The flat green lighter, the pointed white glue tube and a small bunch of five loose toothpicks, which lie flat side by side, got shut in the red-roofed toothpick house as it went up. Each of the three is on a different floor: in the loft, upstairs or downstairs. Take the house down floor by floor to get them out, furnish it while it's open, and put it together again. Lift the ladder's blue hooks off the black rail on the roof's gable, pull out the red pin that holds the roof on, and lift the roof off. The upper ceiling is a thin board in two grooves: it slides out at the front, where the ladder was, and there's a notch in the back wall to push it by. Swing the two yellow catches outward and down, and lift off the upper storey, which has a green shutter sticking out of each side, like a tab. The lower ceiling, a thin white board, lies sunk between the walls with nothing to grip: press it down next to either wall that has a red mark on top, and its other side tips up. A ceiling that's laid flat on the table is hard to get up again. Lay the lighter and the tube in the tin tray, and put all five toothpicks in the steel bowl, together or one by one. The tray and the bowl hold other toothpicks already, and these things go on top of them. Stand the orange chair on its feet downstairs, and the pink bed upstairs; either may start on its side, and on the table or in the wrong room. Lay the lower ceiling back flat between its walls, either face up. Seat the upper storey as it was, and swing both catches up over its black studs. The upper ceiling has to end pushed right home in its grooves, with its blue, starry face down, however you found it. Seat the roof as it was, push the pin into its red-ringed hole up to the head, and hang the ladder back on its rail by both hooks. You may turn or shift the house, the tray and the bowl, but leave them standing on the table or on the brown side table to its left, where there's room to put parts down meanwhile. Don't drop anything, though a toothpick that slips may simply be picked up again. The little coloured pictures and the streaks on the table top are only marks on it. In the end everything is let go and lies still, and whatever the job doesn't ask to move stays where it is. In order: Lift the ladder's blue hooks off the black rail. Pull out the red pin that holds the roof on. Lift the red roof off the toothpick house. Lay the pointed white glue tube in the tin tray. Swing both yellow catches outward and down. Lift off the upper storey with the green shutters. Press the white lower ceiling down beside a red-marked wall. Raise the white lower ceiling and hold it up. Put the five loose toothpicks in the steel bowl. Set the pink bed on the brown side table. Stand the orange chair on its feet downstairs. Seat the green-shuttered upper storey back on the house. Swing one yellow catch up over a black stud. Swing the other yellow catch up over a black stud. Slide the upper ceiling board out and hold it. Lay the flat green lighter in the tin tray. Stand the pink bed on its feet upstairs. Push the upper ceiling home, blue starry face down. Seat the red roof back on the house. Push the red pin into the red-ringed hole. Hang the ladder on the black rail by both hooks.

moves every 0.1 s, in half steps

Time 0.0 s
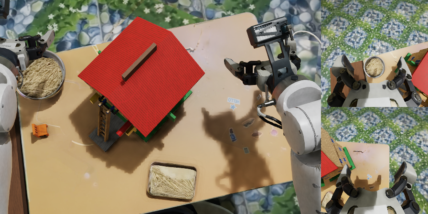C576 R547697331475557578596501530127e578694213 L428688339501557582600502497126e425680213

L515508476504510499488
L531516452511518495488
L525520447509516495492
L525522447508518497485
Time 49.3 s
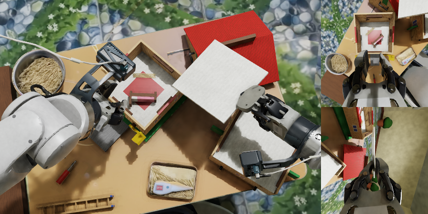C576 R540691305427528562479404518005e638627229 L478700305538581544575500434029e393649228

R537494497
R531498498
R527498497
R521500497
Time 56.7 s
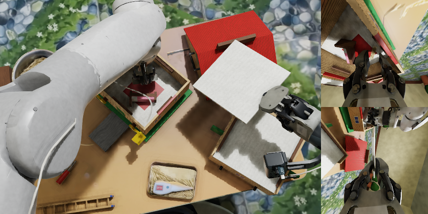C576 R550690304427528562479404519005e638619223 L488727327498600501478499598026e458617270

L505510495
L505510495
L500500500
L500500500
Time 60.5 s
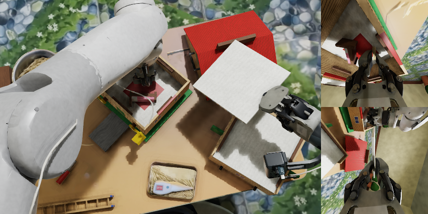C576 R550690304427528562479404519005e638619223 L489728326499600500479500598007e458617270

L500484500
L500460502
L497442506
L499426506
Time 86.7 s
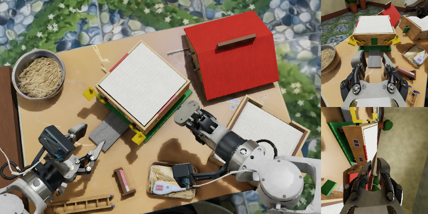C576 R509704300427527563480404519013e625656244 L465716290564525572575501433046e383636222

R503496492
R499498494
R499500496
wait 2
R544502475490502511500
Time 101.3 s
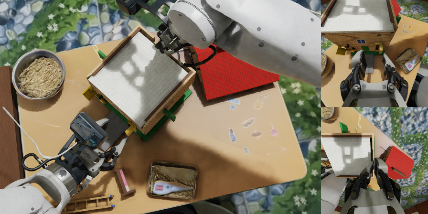C576 R501692333475594525567498574000e587638285 L476713291561541568574500433046e384634225

L456532528
L457532539e503510496
Re505470505 L460530541e504514499
Re505466505 L456534545
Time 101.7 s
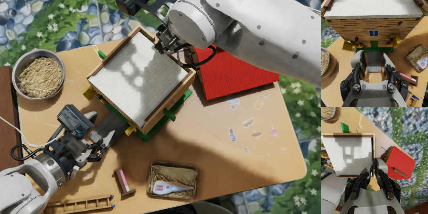C576 R501692333475594524567499574000e587636285 L468720297561542567574500433046e384635225

R506500503 L458530541
L460530541
L458534545
L458530541
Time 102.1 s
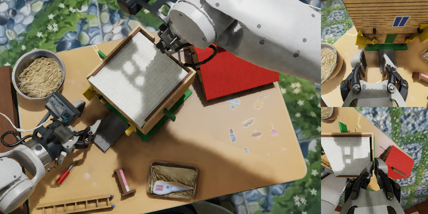C576 R502692333475594525567498574000e587635285 L461725304561542567574500433046e386637227

Re501474504 L486514532
Re501472504 L510504528
R503498504 L519498523
L514498520
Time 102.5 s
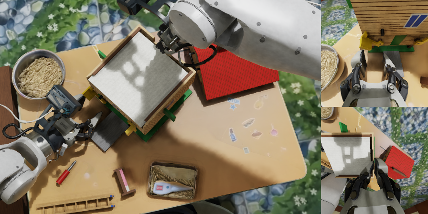C576 R501692333475594525567498574000e588632286 L461728309561542567574500433046e388639230

L511492510
L512486500
L513480496
Re500480502 L508478497
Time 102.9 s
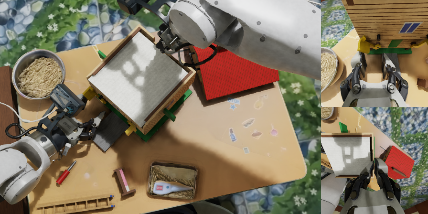C576 R501692333475594525567498574000e588631286 L463726309560542568575500433046e388639230

Re500480502 L511474495
L511472495
L513468494
L513464494e488490482
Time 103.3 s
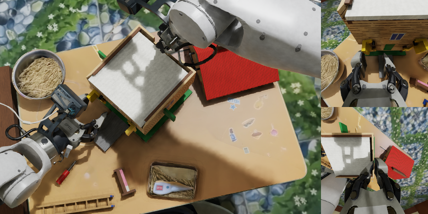C576 R501692333475594525567498574000e588629286 L465721307560542567574500433046e386636228

L515462492e488490480
L515462492
L511478495
L508486499
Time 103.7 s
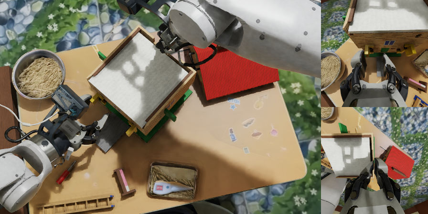C576 R501692333475594525567498574000e588629286 L466716305560543568575500434047e384634225

L500492500
L492492499
Re500486502 L483494488
Re500484502 L477498479
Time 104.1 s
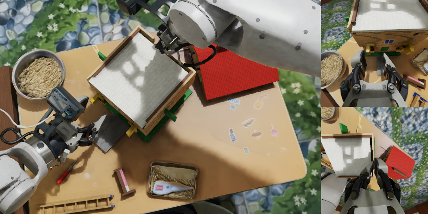C576 R501692333475594524567499574000e588628286 L465715304561542568574500433047e383634224

L492490469
L506484469
L514480472
L511484479
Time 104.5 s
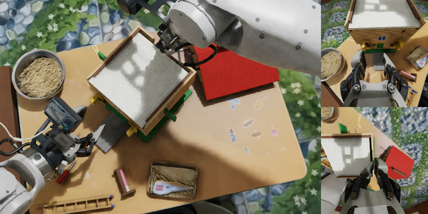C576 R501692333475594525567498574000e588627286 L465712298561542568574500433047e381631220

L508488485
L506490489
L505490491
L505490491
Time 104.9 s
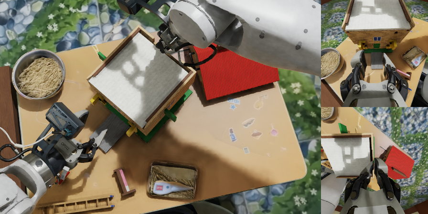C576 R501692333475594525567498574000e588627286 L467710295561542568574500433047e380630218

L505490491
L503492490
L503494494
hold
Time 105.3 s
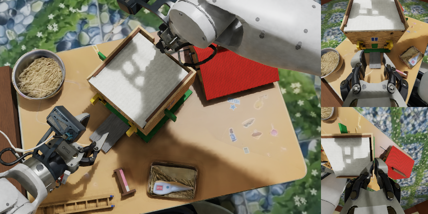C576 R501692333475594525567498574000e587627286 L467709293561542568574500433047e380630217

hold
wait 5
R498528500 L498494500487494474500
R496554501500498500500 L498488498473488446500
R500558498 L492490499468484439494
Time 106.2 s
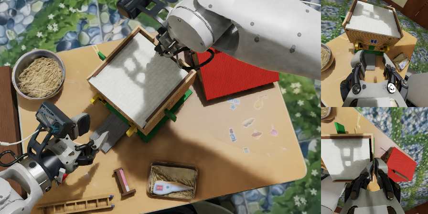C576 R501698334474593525567499574000e587629286 L468707292567534566574472439046e380630216

R502542498 L492492499465482441494
R497520494 L492492499466484439492
R492508487 L494490499468484439495
R484502482 L494492499468484439493
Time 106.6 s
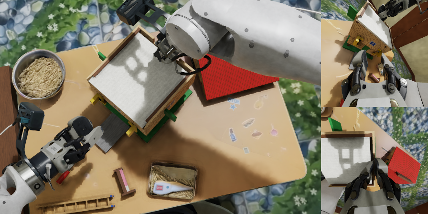C576 R500701332475594525567499574000e586631286 L466704292571519568557428460037e380633215

R483502478 L499490496466484439495
R479502473 L496492497466484439492e508528489
R476502471 L499492496468486439495e508530489
R484502482 L496492497468484439493
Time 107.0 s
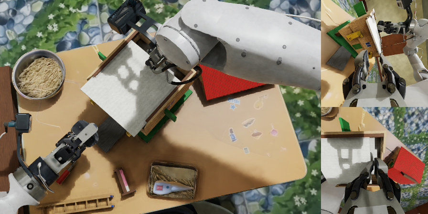C576 R496701328475594525567499574000e584631287 L465701292568504573521403487029e382638214

R495502493 L499490496466484439495
Re502510498 L503496496480492465500
Re502510498 L505504495495500491500
hold
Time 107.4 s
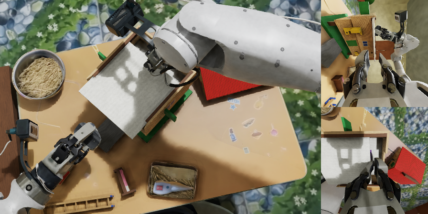C576 R495702327475594524567499574000e584632287 L465700291565499576500400498025e383640214

hold
hold
hold
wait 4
L516500514
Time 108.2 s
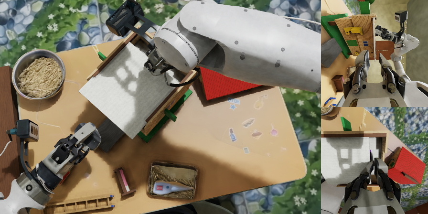C576 R495702327475594524567498574000e584632287 L465701291565499576500400499025e383640214

L532500530
L535494539
L529492538
L519494527e510518503
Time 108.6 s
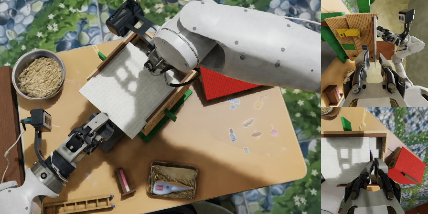C576 R495702327475594524567498574000e584633287 L471701297565500576500400500025e385643219

L512496520e507516495
L504500513
L503498508
L501498504500498500474
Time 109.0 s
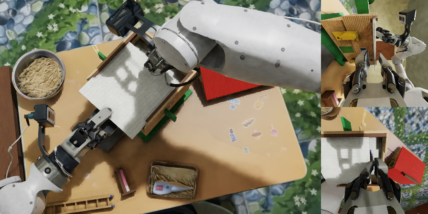C576 R495702327475594524567498574000e584633287 L473701300565499576500400499020e386646218

L500498502500498500474
L502498502500500500486
L502500500500500500495
L502500500500500502495
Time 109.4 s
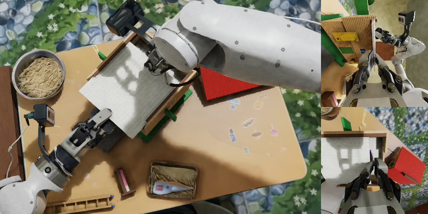C576 R495702327475594525567498574000e584633287 L473700300564499576500400499005e386646218

L502500500500500502495
hold
hold
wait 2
R503476496 L489500489
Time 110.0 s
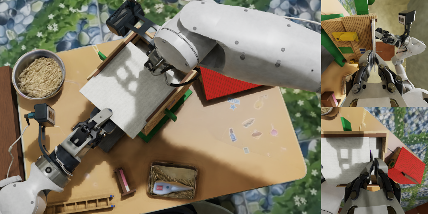C576 R496701327475594524567499575000e585632286 L473700300564499576500400499005e386645218

R507450495 L481500479
R511444477509500507514 L467502463
R516454456514500514510 L460502452
R519466436514498516517 L453502445
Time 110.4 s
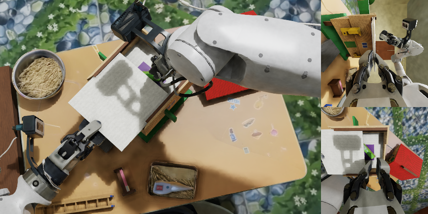C576 R498692320470591530567498574013e593630284 L467700292565499576500400499005e383642213

R517468436514498518509 L451500443e481478447
R512478453511498511506 L465500459e488486456
R512482453511498511512 L468500466
R512480453512500514511e544522472 L467498463
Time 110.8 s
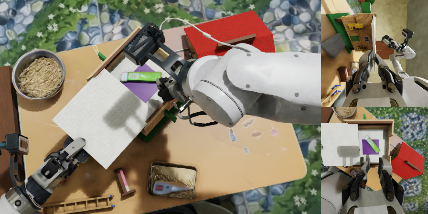C576 R501687310461584537567498575026e603631279 L459701283565499576501400499005e381639205

R515482449509500511507e540522471 L467498463
R508488467505500507500 L479500477
R502494488 L483500480
L481498479
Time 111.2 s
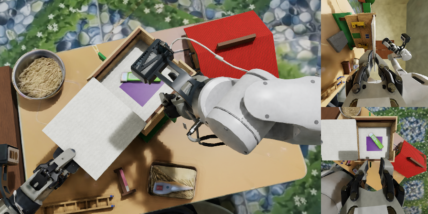C576 R502686304457581539566499575030e608634276 L455701278565499576501400499005e379636202

L481500479e497492475
L484498484e499496478
L485498488
L487496490
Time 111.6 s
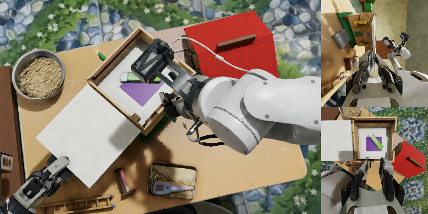C576 R502686305457581540567498575030e608634276 L453701275565500576501400499005e379635199

L489496490
L489498490
L489498490
L493498495
